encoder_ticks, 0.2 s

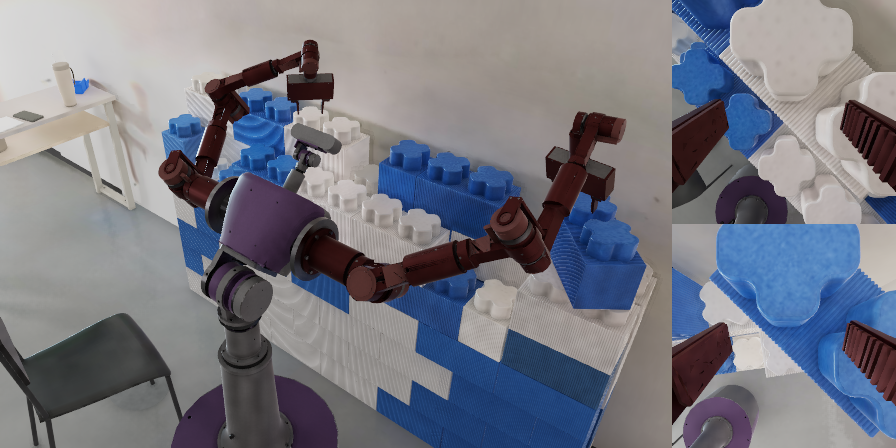R joints 105 38 -34 -62 108 94 10, 668 -641 1188, 43 -4 -90, -11 -99 -1, 77. L joints -77 65 -5 -79 -89 117 -94, 705 360 1158, 30 30 -91, 71 -71 0, 78. Base. Camera -775 -1002 2030, 63 53 -56, 64 -77 0
3241,2482,1658,1346,3282,3120,2165,77,1168,2785,1992,1152,1036,3376,982,78,0,0,2048

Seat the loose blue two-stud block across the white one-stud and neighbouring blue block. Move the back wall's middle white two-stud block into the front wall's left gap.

3241,2482,1658,1346,3282,3120,2165,78,1168,2785,1992,1152,1036,3376,982,77,7,-1,2048
